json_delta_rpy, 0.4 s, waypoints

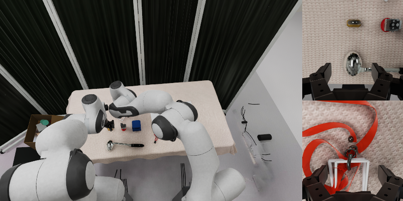R 549 214 15, -1 -1 -100, -45 -89 2, 76. L 358 293 152, -1 0 -100, 11 -99 0, 62. Camera -105 11 1156, 56 0 -83, 0 -100 0

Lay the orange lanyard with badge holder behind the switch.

{"right": {"position": {"x": 0.7, "y": 4.2, "z": 7.2}, "rotation": {"roll": 0.4, "pitch": -0.5, "yaw": 0.1}}, "left": {"position": {"x": -0.3, "y": 0.4, "z": -0.2}, "rotation": {"roll": 0.0, "pitch": -0.3, "yaw": -0.1}, "grip": 0.72}}
